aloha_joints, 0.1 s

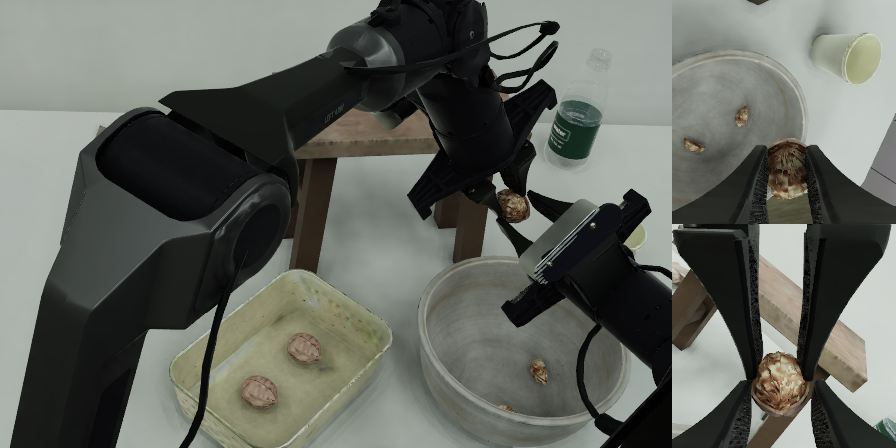R joints 49 91 -24 34 -56 -51, 321 -91 207, 92 35 -16, 38 -73 57, 30. L joints -43 113 -103 -16 55 -63, 338 -72 222, 17 -52 -84, 38 -74 55, 20. Camera -234 214 718, 72 -17 -68, -12 -98 13
[-0.753, 1.970, -1.797, -0.288, 0.965, -1.091, 0.20, 0.847, 1.591, -0.421, 0.600, -0.973, -0.888, 0.31]

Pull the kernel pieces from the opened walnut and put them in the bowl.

[-0.745, 1.929, -1.792, -0.295, 0.998, -1.088, 0.09, 0.847, 1.591, -0.420, 0.620, -0.962, -0.897, 0.19]
